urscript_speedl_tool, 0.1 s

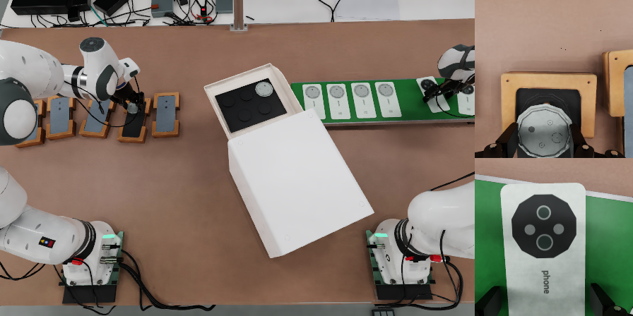R 778 1000 620, 0 100 0, 98 0 19, 89. L -440 994 595, -1 100 1, 100 1 -6, 54. Camera 1047, -2 94 35, 100 2 0

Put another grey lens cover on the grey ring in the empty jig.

speedl(in_tool([0.000, 0.000, 0.000, 0.00, 0.00, 0.00]), a=5) # right
rq_move(0) # right
speedl(in_tool([0.001, 0.001, 0.012, 0.00, 0.00, 0.00]), a=5) # left
rq_move(133) # left
